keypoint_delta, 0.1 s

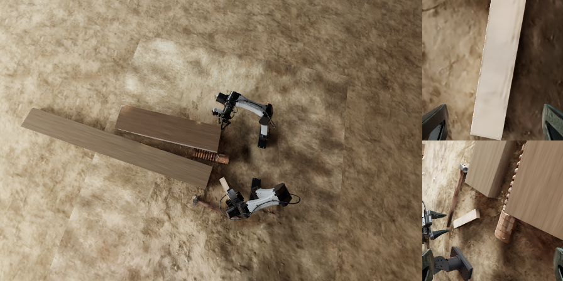R 72 1071 340, -37 57 -74, -14 75 65, 98. L 156 1230 -177, -21 95 25, 81 2 59, 77. Camera 1339, 0 98 21, 100 0 0

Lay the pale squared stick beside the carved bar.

R500500500501496497499503503 L503497477505496505502498526
